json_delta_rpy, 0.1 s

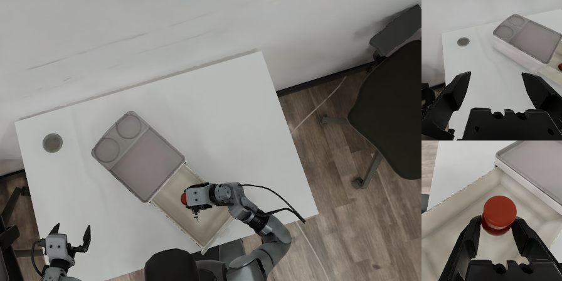R 226 -36 72, 10 77 -64, 99 -14 -2, 42. L 223 290 183, 78 -27 -57, -32 -95 1, 82. Camera 174 -109 1328, 17 -3 -99, -25 -97 -1

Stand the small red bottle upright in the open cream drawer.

{"right": {"grip": 0.90}}
